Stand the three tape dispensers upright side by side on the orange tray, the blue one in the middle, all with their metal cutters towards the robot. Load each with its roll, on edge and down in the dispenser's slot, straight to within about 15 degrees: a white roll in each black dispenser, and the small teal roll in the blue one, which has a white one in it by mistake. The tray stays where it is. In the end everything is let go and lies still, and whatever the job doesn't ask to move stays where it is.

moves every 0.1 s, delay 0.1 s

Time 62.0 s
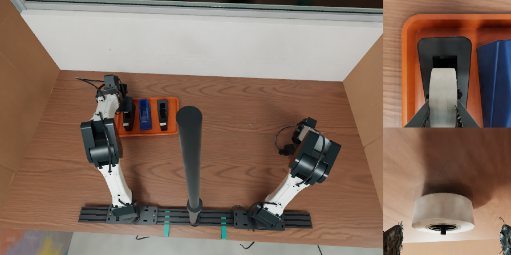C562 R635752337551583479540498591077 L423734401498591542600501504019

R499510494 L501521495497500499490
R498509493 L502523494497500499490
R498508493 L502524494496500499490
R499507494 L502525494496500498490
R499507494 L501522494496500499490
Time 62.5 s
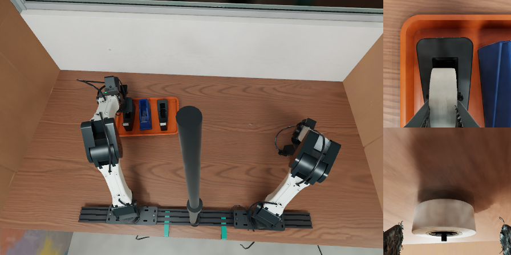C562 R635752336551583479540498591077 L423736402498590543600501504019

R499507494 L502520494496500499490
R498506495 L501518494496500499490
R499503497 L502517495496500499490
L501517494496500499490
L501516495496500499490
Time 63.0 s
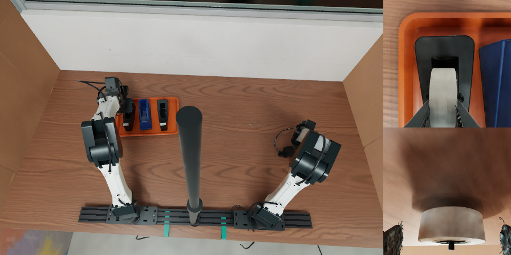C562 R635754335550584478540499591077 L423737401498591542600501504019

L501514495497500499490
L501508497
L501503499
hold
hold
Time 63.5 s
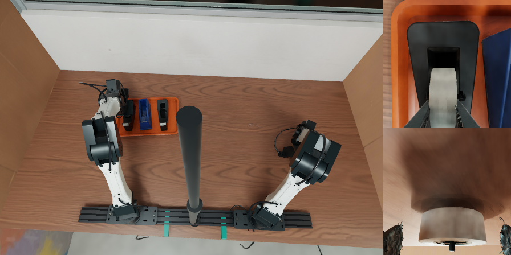C562 R635754335550584478540500592077 L423741400498592539600500504019

R500500500500500500460 L500500500500500500520
R500500501500500500460 L500500500500500500520
R500500501500500500460 L500500500500500500516
R500500500500500500460
R500500500500500500460
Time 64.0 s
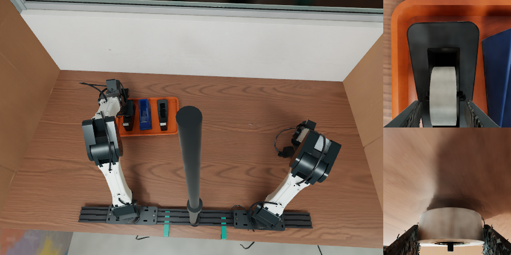C562 R635754335550584478540500592049 L423741400498592539600500504037

R500500500500500500460
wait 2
R500492500 L500498499
R500485500 L500496499
R498466503501500501490 L501486493
R496446508503499501490 L501475488
R479437523509497503490 L500461478501495498540
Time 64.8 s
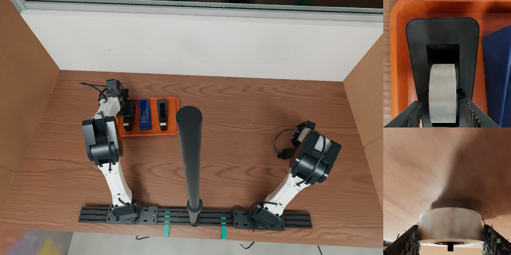C562 R632752331546585473540508591049 L423741399499593537600500504037

R461438535513495507490 L497446472503491496540
R440451540514494513490 L490450474504479491526
R430462541514495517490 L484464478504470486508
R425469540514496519490 L478481478501462481500
R422473540515496520490 L479489477499458478500
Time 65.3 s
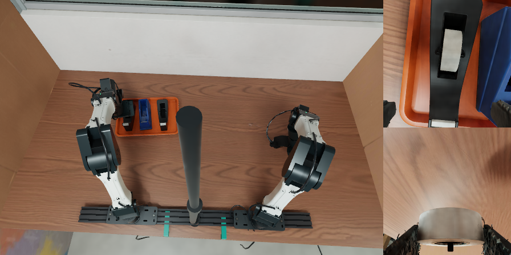C562 R616735339536591479531509595049 L422731390500594535598494517084

R420476539515497521490 L481486480500457477500
R417478537514497523490 L482484481501456477500
R416481536513497524490 L481483481501456477500
R414484535511496525490 L482482481501456477500
R413488533509496525490 L483482480500456477500
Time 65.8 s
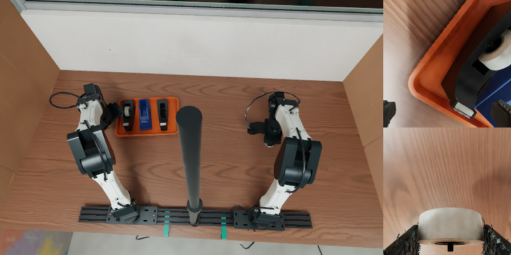C562 R583729355511599496519502598049 L412732381508595529568474569084

R412492531507495526490 L483481481500456477500
R411494529506495526490 L483481481500456477500
R411492531506495526490 L483481482501456478500
R410491531506495526490 L483482482501456478500
R410490530506495527490 L484482481500456478500
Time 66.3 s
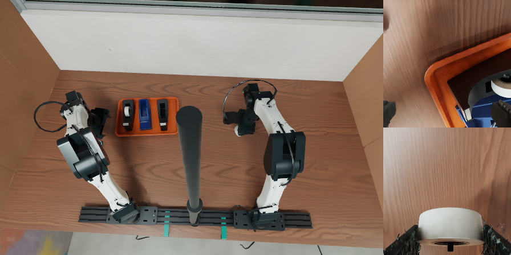C562 R551729368483598504508497600049 L403732374518594530514468594084

R410489528505494527490 L484485480499456477500
R410488526504494527490 L484487480499456477500
R410488526503493527490 L484494480499456477500
R410488524503493527490 L484499481499457477500
R410488523503492527490 L484506483500459479500
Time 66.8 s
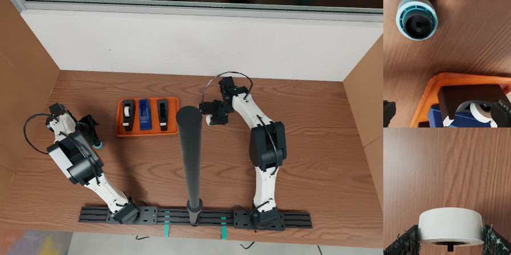C562 R518729382455589510499488599049 L394734365525590535456479587084

R411487521502492527490 L485512484500461479500
R411485521501492527490 L489514486499466481500
R412485520501491526490 L491514488499471483500
R413485518501491526490 L494511491499478486500
R415485516500490525490 L497509492499484488500
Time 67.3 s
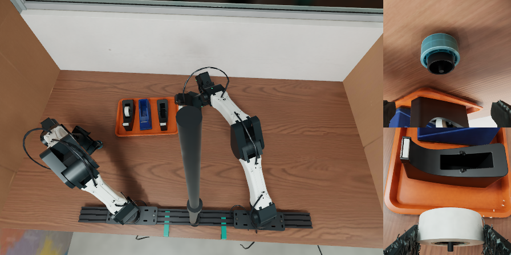C562 R485730396430570512493477597049 L388741360525586544421492561084

R435493509498492520490 L498503495500490492500
R455502502497493514490 L499500497501493494500
R475504497496495509490 L498499498501495496500
R486501496497496506490 L498499497501496497500
R490496494498497504490 L498499497501497497500
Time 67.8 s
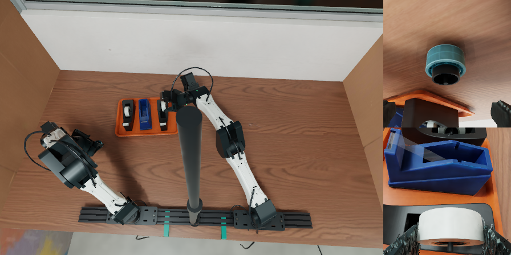C562 R467734402418557507490474596049 L388743359526586545415498553084

R491492494499497504490 L498499497501497497500
R491490495499498504490 L499499498501498498500
R491490495499498504490
R492490495499498504490
R492490494499498504490
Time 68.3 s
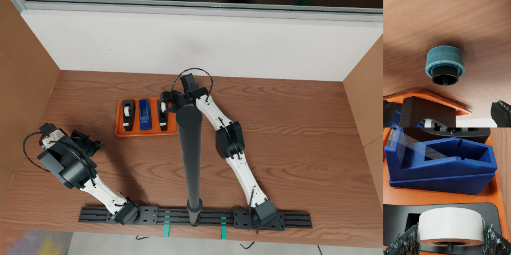C562 R466735402418557506490475596049 L387743358527585546414499551084

R492491494499498504490
R493493493498498502490
R495492494
R496492497
R498494501
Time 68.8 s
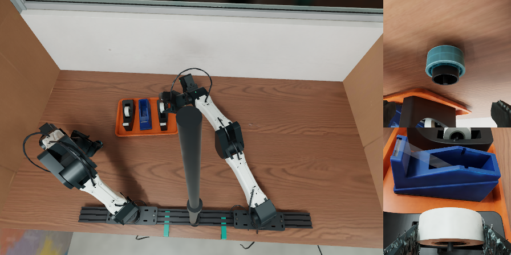C562 R464734400416555504489476597049 L387743358527584546414500551084

R500495502
R500497502
R501502501
R501502501
R501503501
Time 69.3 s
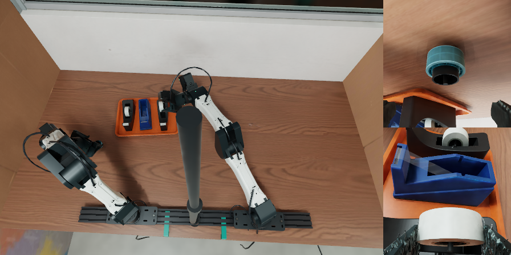C562 R464732400416554504489475596049 L387743358527584546414500551084

R501504501
R501504501
R501505501
R501505500
R501504501
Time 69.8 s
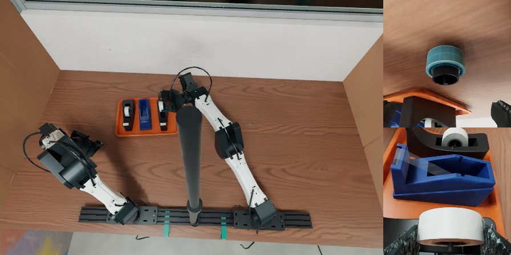C562 R464732400416554504489475596049 L387743358527584546414500551084

R501502500
hold
hold
hold
R501504501501501501490
R501506501502502502490
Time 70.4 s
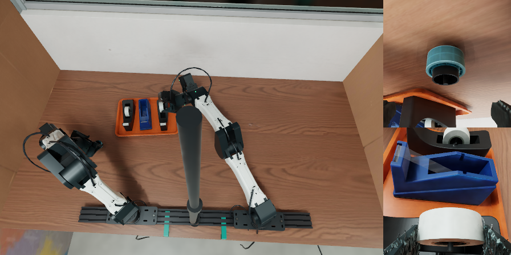C562 R464734401416554504489475596049 L387743358527584546414500551084

R502499499
R502483500502502502490
R501476503504503503490
R500478503504503503490
R500477503503502502490
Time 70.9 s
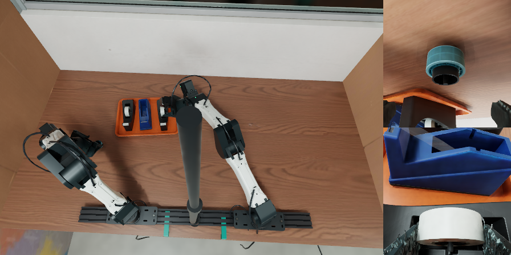C562 R464742400415553505490475596049 L387743358527584546414500551084

R501477503503502501490
R500477503503502501490
R500477503503502501490
R500477503503501501490
R500478503503501502490
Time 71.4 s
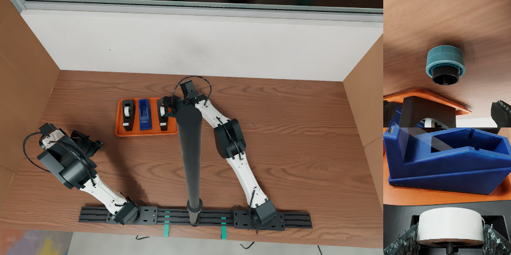C562 R465742400415553506492475596049 L387743358527584546414500551084

R499482502503500502490
R500490501
hold
R500503500
R500504499
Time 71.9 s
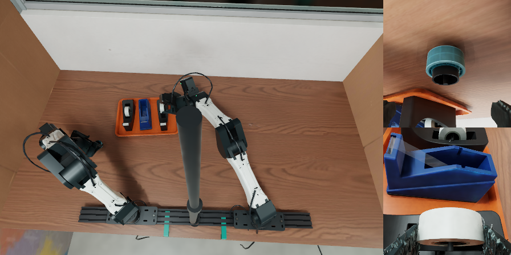C562 R464736401414551509493472596049 L387743358527584546414500551084

R500504499
R500504499
R500502500
R500502500
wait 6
R500502500 L500502500500500499480
R500503500 L500505500500500499480
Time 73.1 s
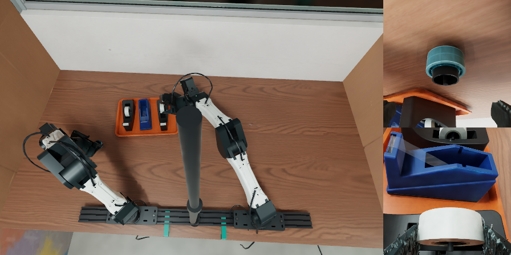C562 R464736401414551509493472596049 L387743358527584546414500551079

R500504501 L501512501501500499491
R500504501 L501519502502500498500
R500505501 L503524501502500497500
R500506501 L504524501502500496500
R500506501 L505517501502500496500
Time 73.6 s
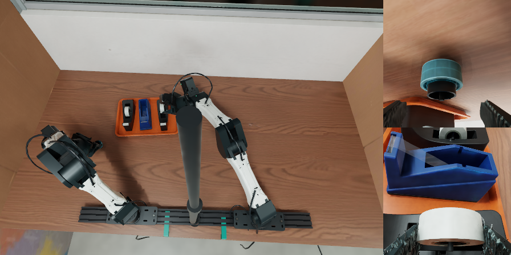C562 R464736401414551509493472596049 L387748358526584548414498551065

R499509501 L504514502502500496500
R499511500 L503512503502500497500
R499512500 L503512503502500497500
R499515500 L504510502501500496500
R500518499 L503509502501500496500
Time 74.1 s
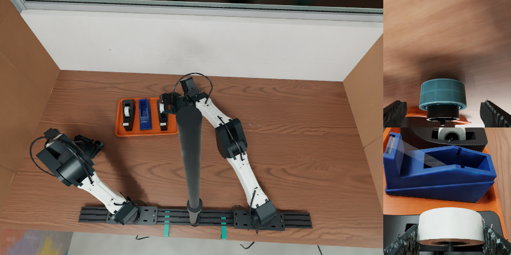C562 R464736401414551509493471595049 L387752358527583549414498551065

R500521499 L503507502501500497500
R500525498 L502506502
R501525497497500498490 L502505502
R501523497497500498490 L503505502
R501520497497500498490 L503505501
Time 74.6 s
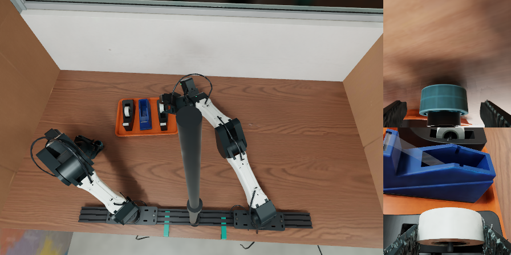C562 R464737402414550510493470595049 L387753358527583549414499551065

R502520497497500498490 L502504502
R502520497497500498490 L502504501
R502520498497500499490 L501502501
R501518497497500499490
R501514497497500499490
